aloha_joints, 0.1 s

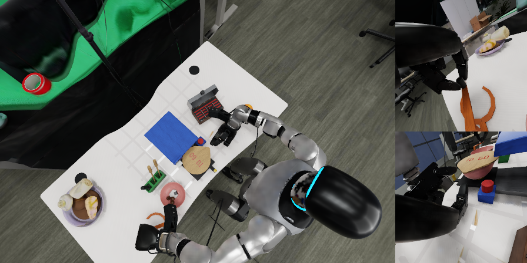R joints -39 -27 29 41 76 75 -13, 282 -38 82, 2 100 1, 23 0 -97, 30, tips -9 67 128, 0 107 126, -44 51 62. L joints -51 74 -109 30 -35 18 34, 271 418 90, -3 17 -98, -97 -23 -1, 15, tips -14 -76 124, -12 -100 123, -52 -48 59. Camera 248 129 950, 15 -19 -97, -80 -61 0
[-0.898, 1.286, -1.896, 0.520, -0.614, 0.310, 0.600, 0.15, -0.014, -0.076, 0.124, -0.012, -0.100, 0.123, -0.052, -0.048, 0.059, -0.673, -0.475, 0.507, 0.715, 1.320, 1.303, -0.221, 0.29, -0.009, 0.067, 0.128, 0.000, 0.107, 0.126, -0.044, 0.051, 0.062]

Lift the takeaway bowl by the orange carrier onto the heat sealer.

[-0.896, 1.293, -1.896, 0.511, -0.619, 0.316, 0.604, 0.00, -0.014, -0.076, 0.124, -0.012, -0.100, 0.123, -0.052, -0.048, 0.059, -0.600, -0.588, 0.633, 0.397, 1.127, 1.090, -0.114, 0.37, -0.009, 0.067, 0.128, 0.000, 0.107, 0.126, -0.044, 0.051, 0.062]
